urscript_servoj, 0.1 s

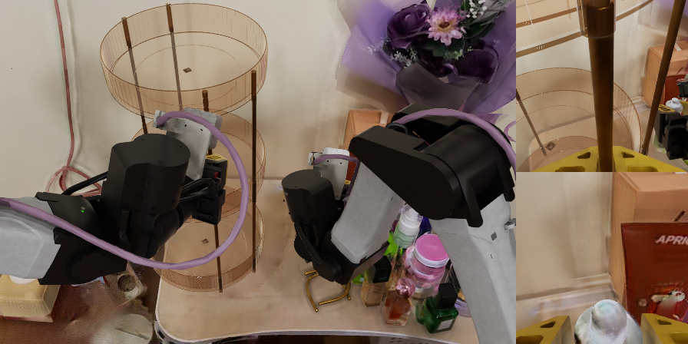R joints 40 128 47 57 50 18, 423 -120 155, 94 -20 -26, -21 -98 2, 36. L joints -56 72 33 20 -34 -10, 284 61 332, 91 -32 -27, -34 -94 -1, 5. Camera -225 -15 806, 72 2 -69, 3 -100 0
servoj([0.6963, 2.2380, 0.8234, 1.0004, 0.8655, 0.3075]) # right
rq_move(159) # right
servoj([-0.9688, 1.2541, 0.5836, 0.3415, -0.5968, -0.1826]) # left
rq_move(240) # left

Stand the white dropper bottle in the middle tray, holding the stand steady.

servoj([0.6560, 2.0527, 0.7448, 0.9880, 0.6445, 0.1706]) # right
rq_move(176) # right
servoj([-0.9663, 1.2852, 0.5687, 0.3862, -0.5938, -0.1818]) # left
rq_move(255) # left
